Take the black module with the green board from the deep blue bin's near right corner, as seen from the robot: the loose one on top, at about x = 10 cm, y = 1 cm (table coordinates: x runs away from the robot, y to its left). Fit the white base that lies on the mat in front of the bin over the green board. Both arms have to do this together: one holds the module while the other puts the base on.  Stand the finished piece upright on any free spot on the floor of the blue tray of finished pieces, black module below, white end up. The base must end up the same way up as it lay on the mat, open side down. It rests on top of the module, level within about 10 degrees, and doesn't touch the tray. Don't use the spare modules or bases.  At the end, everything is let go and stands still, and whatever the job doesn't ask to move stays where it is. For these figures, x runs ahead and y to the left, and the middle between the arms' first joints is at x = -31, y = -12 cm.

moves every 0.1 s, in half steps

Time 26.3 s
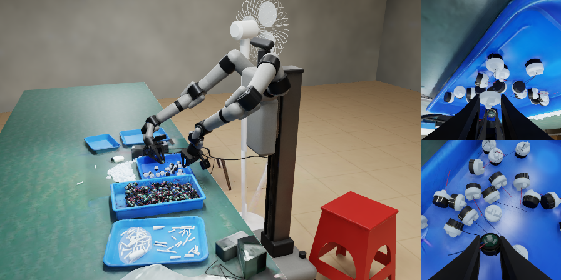C520 R444700717552571452433499426019e486621768 L472694693462587531437500422021e540597635

R506524500 L483502517502506501500
R508520501 L488500517502506501500
R506516500 L489500513
R504510499 L490500511
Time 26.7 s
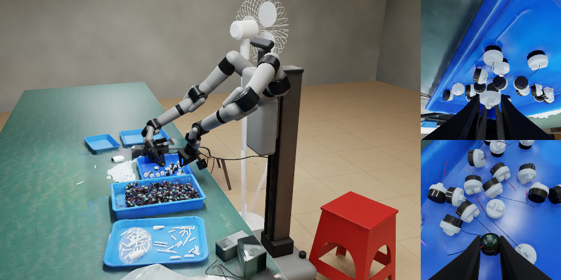C520 R444704717552571452432500426019e487625767 L468695695462586533434500425021e537598637

R503506497 L490500511500504500500e485494514
R503506499 L494502511e485492514
R502508501 L492498510500504500500
R504506501 L490494509
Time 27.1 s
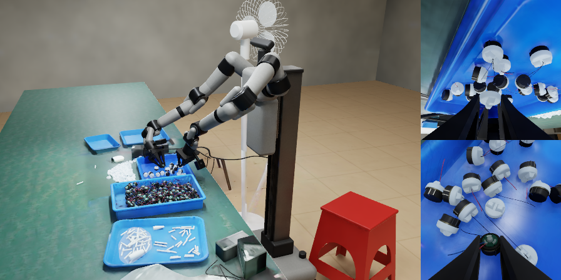C520 R444706717552571452433500426019e488627767 L467695696463586534433500426021e535598639

R504504499 L494496506
R502500501 L499496504
L499496504
L499496504
L499496504
L501498504
hold
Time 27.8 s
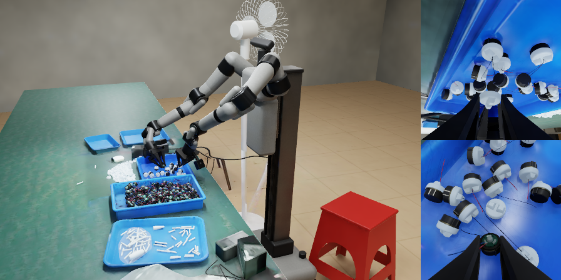C520 R444706717553570452433500426019e488628767 L467695697463586534433500426021e535598640

hold
hold
hold
hold
L500500500500500500492
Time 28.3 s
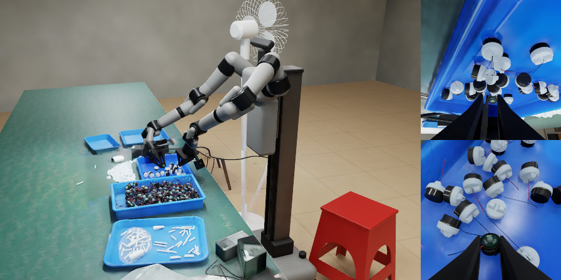C520 R444706717553570452433500426019e488628767 L467695697463586534433500426011e535598640

L500500500500502500495
L500500500500500500495
hold
hold
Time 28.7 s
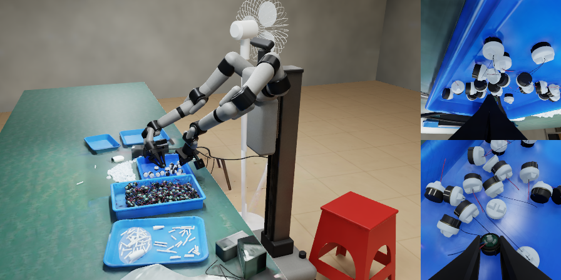C520 R444706717553570452433500426019e488628767 L467695697463586534432500426000e534598640

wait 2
R500502500 L497502501497488490526
L495504502494476481526
R499502497500500500514 L488500511493472478518
R499500497500500500514 L488502509492472476500
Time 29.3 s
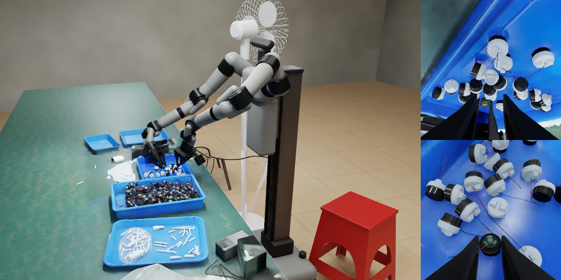C520 R444706717553571453433500425022e489629767 L466695698468591527443504418026e532598642

R499498497498500499509 L493506508492472476500
L492506510492470476500
R497498501e494492492 L498508512494470475500
R494496504502500501500e494488494 L498508512494472475500
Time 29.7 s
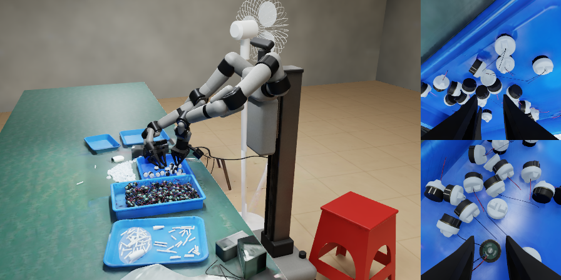C520 R445707717553570453434500425031e488629766 L463695699481597514467507406026e526600648

R491490507 L497508509492472476500
R483484511 L495508513492472476500
R480484514503500503500 L497506516494474475500
R479484516 L497506514495476477500
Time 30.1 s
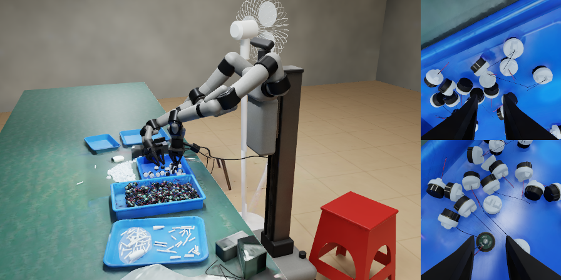C520 R442704717552571453434499425031e488628766 L462696700494600506485505401026e521601655

R486490514 L499506510496484486500
R487492512 L501506509496486486500
R488492511502502501500 L502508507497484484500
R492496510 L499506508496484486500
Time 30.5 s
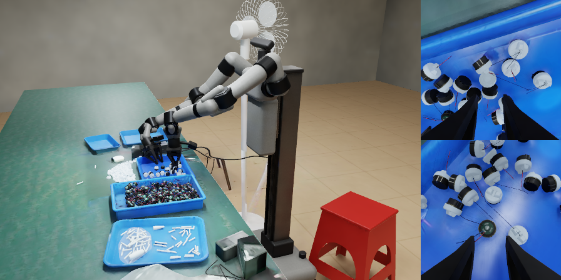C520 R440702720551573454434499425031e488628766 L461696700505600502501502400026e517603661

R493494508 L503506510498488489500
R494496506 L503508510500490489500
R495494502 L504512508498490489500
R497496501 L504516506498488489500
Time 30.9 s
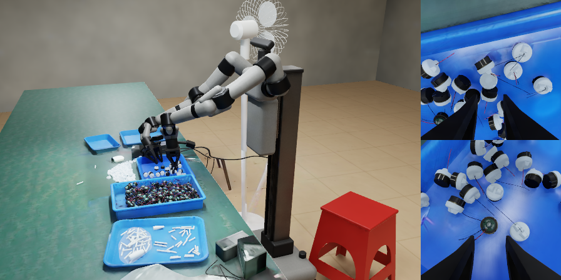C520 R439702721551573454433500425031e487627766 L460698701511599501509500400026e515604666

L506510508501494492500
L506506506
L505504504
L503504503
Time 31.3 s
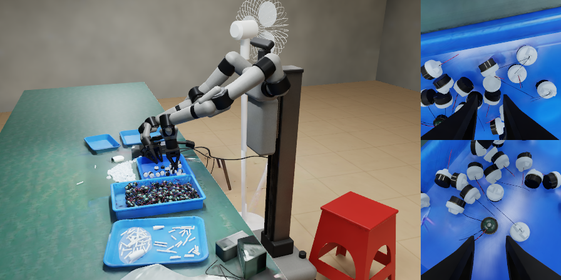C520 R439702721551573454433500425031e487627766 L460698702513599501511500401026e515605667

L504502501
L506502502
L504502501
L503502499
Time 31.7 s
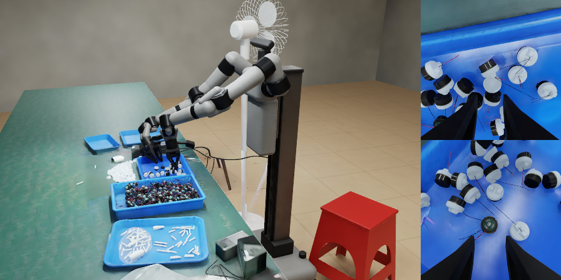C520 R439702721551573454433500426031e487627766 L461699702514599501511500401026e515605668

L502502501
hold
hold
L501504496506492494500
L502510494512484485500
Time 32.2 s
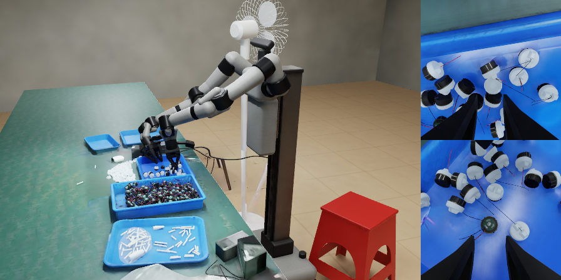C520 R439702721551573454433500426031e487627766 L461699701517598505515503401026e514606669

L504516495516480480500
L508518503516482480500
L511516512511490487500
L512518513506496494500
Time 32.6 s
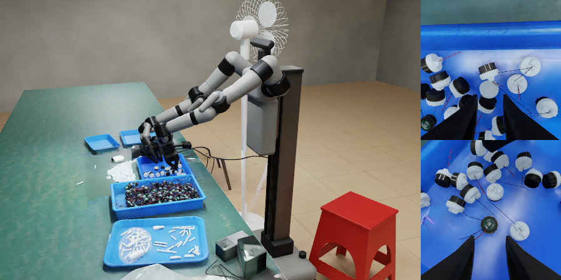C520 R439702721551573454433500426031e487627766 L461701701526595516527509404026e512610674

L509516510503498497500
L502506501
L502506501
L501510503
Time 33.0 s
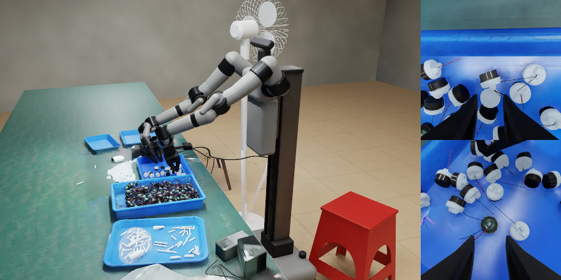C520 R439702721551573454433500426031e487627766 L462703701527595517528510404026e512612674

L501508503e505516493
L501504503
hold
L500504494
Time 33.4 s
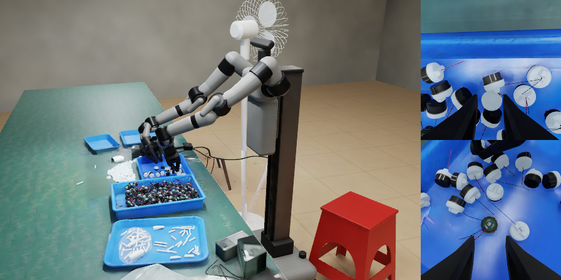C520 R439702721551573454433500426031e487627766 L462704702527595518527510404026e512613673

L499502496
hold
hold
hold
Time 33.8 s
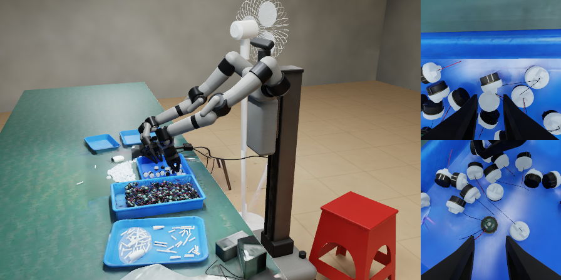C520 R439702721551573454433500426031e487627766 L462704702527595517527510404026e512613673

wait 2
L497502501
L497504503
L502508505
L507512509
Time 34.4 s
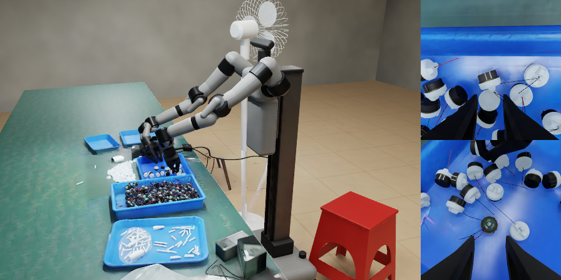C520 R439702721551573454433500426031e487627766 L462705701527595517528509405026e513614673

L504506508
L502502505
L500498506503502499494
L501500504503502499494
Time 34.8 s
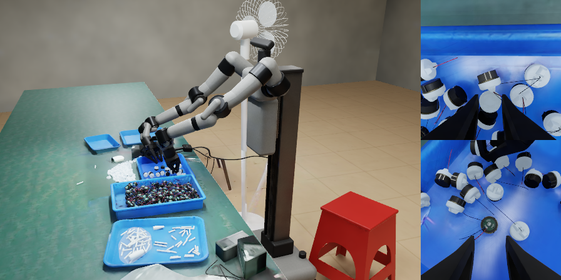C520 R439702721551573454433500426031e487627766 L462705701527595518529510405023e513615673

L506502506501502498495
L504502506
hold
L499500497500498500506
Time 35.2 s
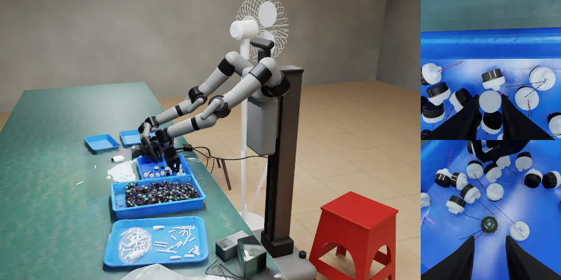C520 R439702721551573454433500426031e487627766 L462705702527595517527510404022e513615673

hold
hold
hold
hold
L498492499
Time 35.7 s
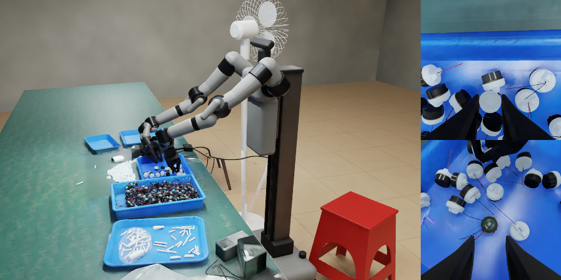C520 R439702721551573454433500426031e487627766 L463706703528594518527510404022e512615673

L496484499
L492466497
L488452498
L484446498499502510500
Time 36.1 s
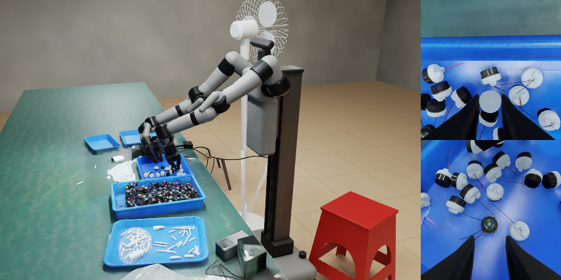C520 R439702721551573454433500426031e487627766 L463701702528594517528509404022e512609674

L489460500499500510500
L492452493493500513500e519452447
L499454485491498526500e536432405
L514464471485496535500
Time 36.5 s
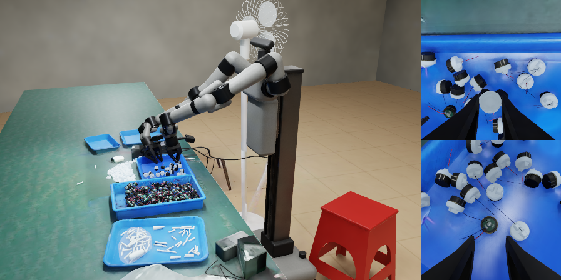C520 R439702721551573454433500426031e487627766 L463693703514598513527509404022e516597665

L525480460484496534500
L525484466487496536500
L526490473487498538500
L532494475485498535500
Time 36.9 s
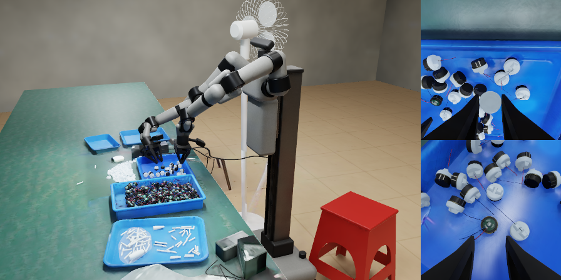C520 R439702721551573454433500426031e487627766 L468692697488599503528506404022e525585654

L531494477485498535500
L530494481487498536500
L532496482487498536500
L533496480487498536500
